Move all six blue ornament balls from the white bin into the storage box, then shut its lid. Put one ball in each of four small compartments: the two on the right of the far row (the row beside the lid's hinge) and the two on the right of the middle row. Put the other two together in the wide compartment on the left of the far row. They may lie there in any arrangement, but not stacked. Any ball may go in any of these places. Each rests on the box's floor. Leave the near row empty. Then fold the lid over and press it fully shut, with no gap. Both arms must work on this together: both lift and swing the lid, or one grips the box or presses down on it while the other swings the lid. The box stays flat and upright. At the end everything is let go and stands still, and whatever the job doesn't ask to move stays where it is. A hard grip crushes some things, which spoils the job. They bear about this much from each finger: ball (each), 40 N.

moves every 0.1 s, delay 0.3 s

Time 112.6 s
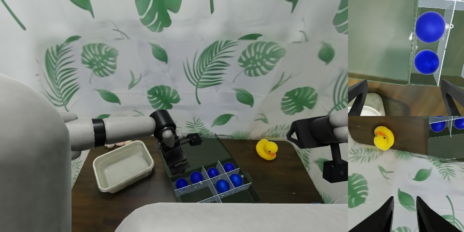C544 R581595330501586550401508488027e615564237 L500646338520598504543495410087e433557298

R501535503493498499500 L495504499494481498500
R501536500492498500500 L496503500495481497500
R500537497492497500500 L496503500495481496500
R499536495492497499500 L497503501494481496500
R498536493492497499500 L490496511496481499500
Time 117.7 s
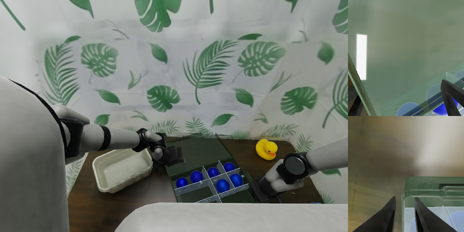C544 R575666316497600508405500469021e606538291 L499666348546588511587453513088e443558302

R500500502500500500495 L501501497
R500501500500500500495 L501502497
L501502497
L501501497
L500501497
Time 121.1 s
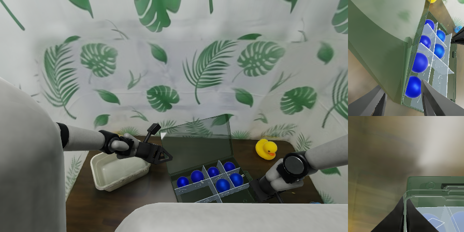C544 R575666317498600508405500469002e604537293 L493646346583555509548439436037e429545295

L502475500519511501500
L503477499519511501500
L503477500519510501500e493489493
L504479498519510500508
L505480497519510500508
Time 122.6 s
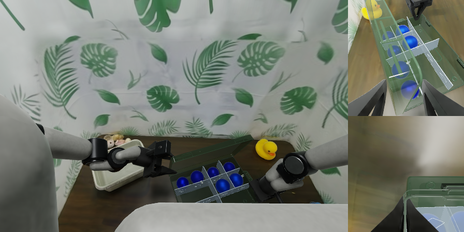C544 R575666317498600508405500469002e604537293 L500629326585553503493517402044e424534289

L511493495513506498500
L509495497511504499500
R500500500500500500522 L507496499509503499510
R500500500500500500522 L508496499508503498510
R500494499500500500514 L508496501508503498505
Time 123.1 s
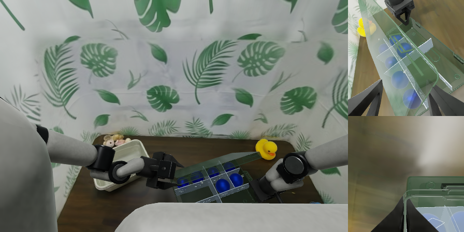C544 R575666317498600508405500469002e604537293 L504629318585552504480540410052e424534290

R500489499 L508497499507503499500e496505497
R503481501 L507497499507502499500e494506495
R507477502500502500500 L505497500507502498500
R519480506498503504500 L503499501507502499500
R529485510496503507500 L504498504506501499500
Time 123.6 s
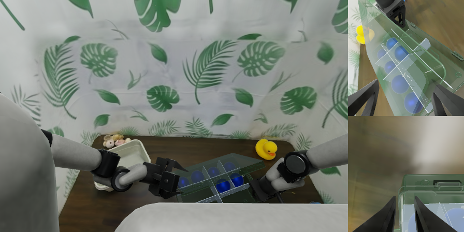C544 R574663316497600508405500468022e604534292 L507630314586552503474549417061e424536290

R525492510497502504500 L504495505505500499500e495505495
R521494511498502503500 L506496502506502498509e494507494
R524495507496502506500 L505499500507503498509
R528496508497503504500 L504505497509504499505
R520497505497502503500 L507507496512505499500
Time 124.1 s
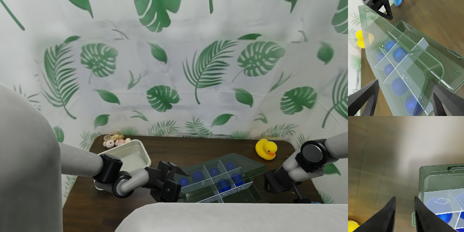C544 R583655318490599503404492472022e606528289 L508632311586551504471555422063e423539288

R508499500497501502500 L508507496512505499500e497515495
R506501500e506505493 L508506497511505499500e495517492
R502501499e507505492 L506507496511504499500
R502501502 L505510494511505499500
R503500502 L506509496513505498500
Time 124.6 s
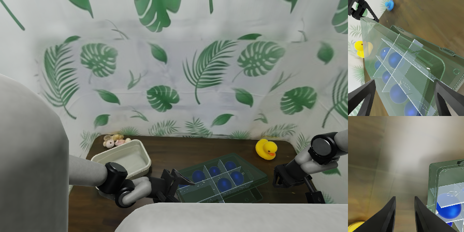C544 R591654320484599498404484475022e606529289 L510637306586550504464567435069e422545287

R503500503 L507511495513506499500e498519493
R502500502 L505509497511506498500e496519490
R502500502 L502509497509504499500
Re505503494 L500509498509504500500
Re505504493 L500509503510504499500
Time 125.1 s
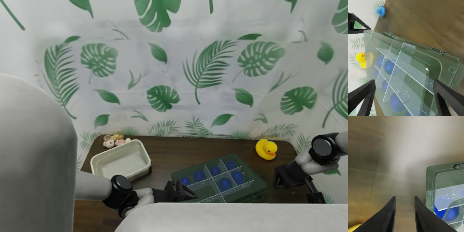C544 R592654320484599498404484476022e608530287 L513644301587550504458577453069e422553285

L502508502509504498500e499515492
L502508501509504498500e497516489
L497505498506503499500
L493502498504503500500
L488496503503501499500
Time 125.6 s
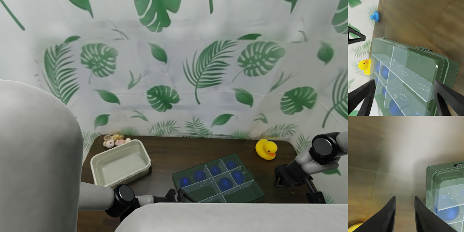C544 R592654320484599498404484476022e609531286 L513651298587549505455584469069e422560282

L484491504e488494487
L485488503e486492485
L489489500
Re504503495 L491491498
Re504503494 L494491502
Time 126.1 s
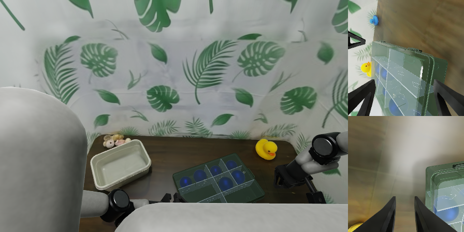C544 R592654320484599498404484476022e609531286 L509651296587548506455585474069e419561278

L497490504e493496492
L499488505e493497490
L498490504
L497492500
L498492503
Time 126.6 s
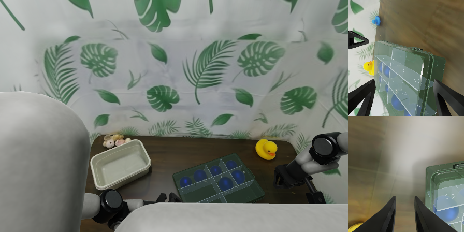C544 R592654320484599498404484476022e610532285 L506647295588548506455585473069e416559274

L499493504
L499495505e497499496
L499496505e497500496
L499497504
L499497501
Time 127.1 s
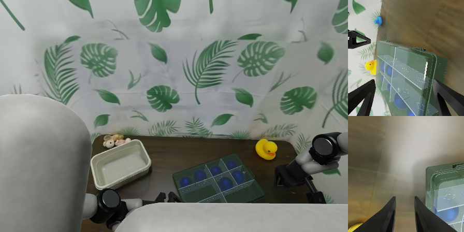C544 R592654320484599498404484476022e610532284 L506645295588548505455585473069e414558272

L500496503
L500497504
L500498503
L500499502
L500499502
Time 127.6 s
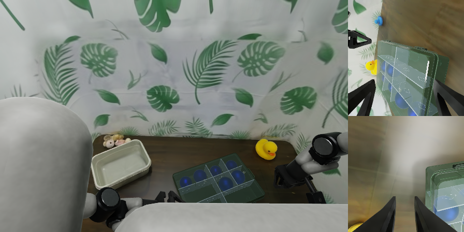C544 R592654320484599498404484476022e610532284 L506645295588548505455585473069e414558271

hold
hold
hold
hold
R492499498500501500495 L503502501498500503495
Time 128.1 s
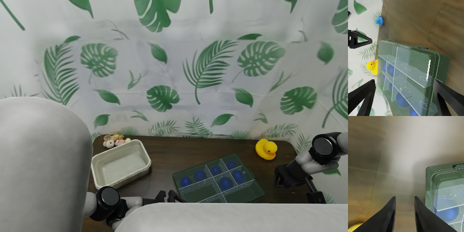C544 R592654320484599498404484476022e610532284 L506644295588548505455585474069e414558271

R485498497499503500495 L507503501495499506495
R471496495498505501490 L513503502491498508490
R466495495498506500491 L518503502489498510490
R464495493497506500493 L522504502488497511490
R466496493497506500495 L522504503488497512490
R471499495498504500495 L521506503488497512490
R474503494498504500500 L520506503489496511490
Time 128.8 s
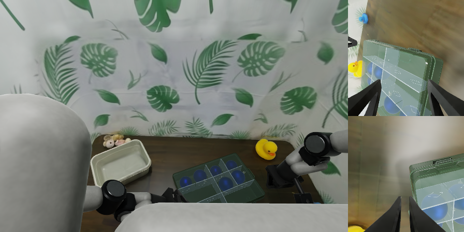C544 R582653319485599497402485484008e610531285 L510647296579562499443573463054e415558273

R483507494498503500500 L518507502491497509490
R488509494 L515507501493497508490
R495509496 L510509501495498506490
R498508499e491499512 L507511500496498503490
R500507502e489497513 L504511500498498501490
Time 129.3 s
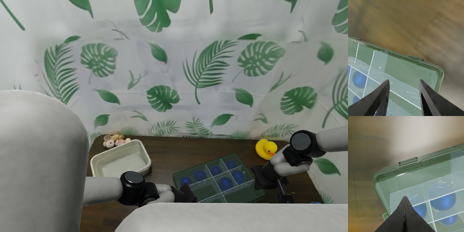C544 R570653317485599495402485491000e608532287 L518650297565576490432552448033e419562278

R499506500 L501511500499499501490
R500506498 L501509500499499500490
R499506498 L502509501499499500493
R499506500e493500508 L503508499499499500495
R499507500e492500509 L503507498500500499495
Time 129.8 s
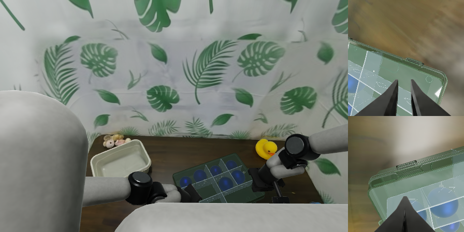C544 R569657317486599495402485491000e605533291 L520654297561578488430547446012e421565279

R498506500 L501505499
R498505499 L499504499
R497505498 L498504499
R496505498 L498504498
R496499497 L498497498
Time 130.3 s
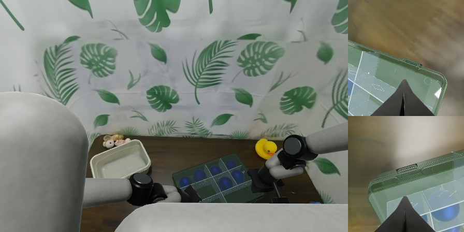C544 R569657317486599494402485490000e603533293 L520657297561578488430547446000e422567279

R496493497 L498490499
R497481500 L496480500
R499472503 L494473503
R503467515501501500540 L484470508499498501540
R504466520500501500540 L475471512499498501540
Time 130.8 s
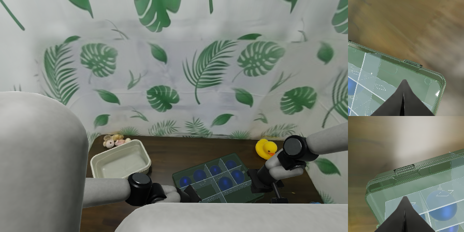C544 R568656317485599494402485490000e603531293 L520654297562577488430548446000e421564279

R503468522500501501540 L472474513499499502540
R503471522500501501540 L475476513499499501540
R503477519500501500540 L481479510500499500540
R501480516500500500530e499492498 L484483507500499500530e496477498
R500485511500500501514e501496497 L489487505499499500513e498482499
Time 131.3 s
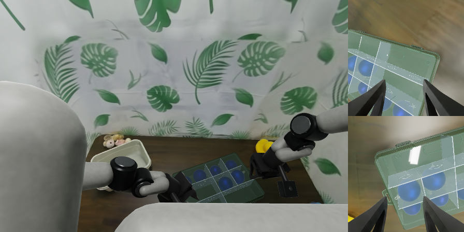C544 R570641324485599495401485492051e603520291 L511639301562578488430547446052e415551277

R500489509501501501505 L492489506
R500494504 L495495504
R499497502 L499499500
R499499500
R499499500 L502499500
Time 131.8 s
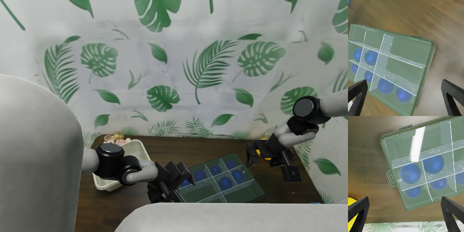C544 R571634330486599495401486491088e602517291 L504632305561579488430546446089e412542276

R499499500
L502499500
hold
hold
hold
hold
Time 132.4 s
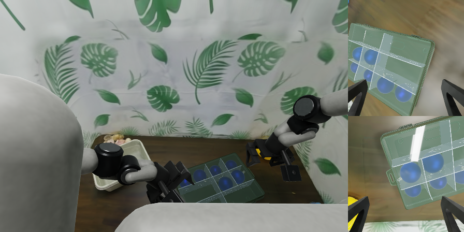C544 R571633330486599495401486491088e602516291 L504632305561578488430546445089e412541275

hold
hold
hold
hold
hold
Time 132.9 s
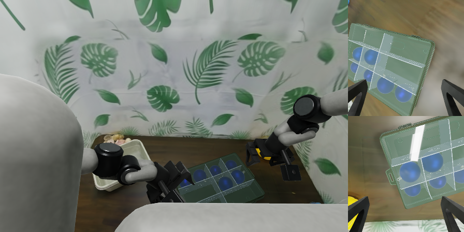C544 R571633330486599495401485491088e602516291 L504632305561578488430546445089e412541275

hold
hold
hold
hold
hold
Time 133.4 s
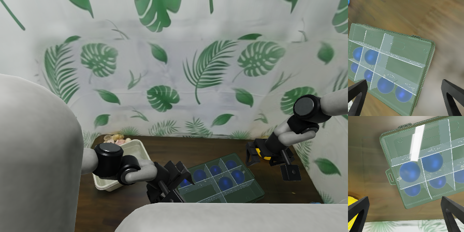C544 R571633330485599495401485491088e602516291 L504632305561578488431546445089e412541275

hold
hold
hold
hold
hold
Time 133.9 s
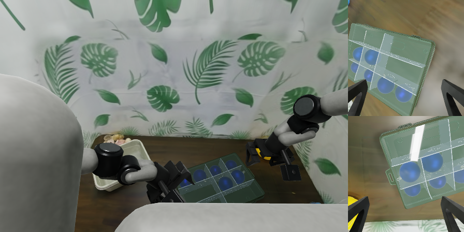C544 R571633330485599495401485491088e602516291 L504632305561578488431546445089e412541275

done
